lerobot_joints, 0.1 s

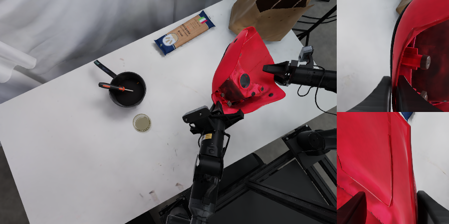R joints -21 74 -29 90 56 -37, 307 -222 221, 69 63 -36, -24 -27 -93, 39. L joints -47 76 -54 -9 17 -40, 281 15 277, 57 -62 -54, -19 -74 65, 4. Camera 233 214 896, 17 -9 -98, -49 -87 0
{"right_j1.pos": -20.9, "right_j2.pos": 74.0, "right_j3.pos": -29.0, "right_j4.pos": 89.6, "right_j5.pos": 56.2, "right_j6.pos": -36.7, "right_grip.pos": 39, "left_j1.pos": -46.6, "left_j2.pos": 75.8, "left_j3.pos": -54.5, "left_j4.pos": -9.2, "left_j5.pos": 16.6, "left_j6.pos": -39.8, "left_grip.pos": 4}

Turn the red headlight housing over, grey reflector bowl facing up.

{"right_j1.pos": -24.8, "right_j2.pos": 72.0, "right_j3.pos": -28.9, "right_j4.pos": 85.8, "right_j5.pos": 58.4, "right_j6.pos": -35.1, "right_grip.pos": 40, "left_j1.pos": -46.5, "left_j2.pos": 75.4, "left_j3.pos": -54.5, "left_j4.pos": -10.2, "left_j5.pos": 16.0, "left_j6.pos": -39.0, "left_grip.pos": 0}
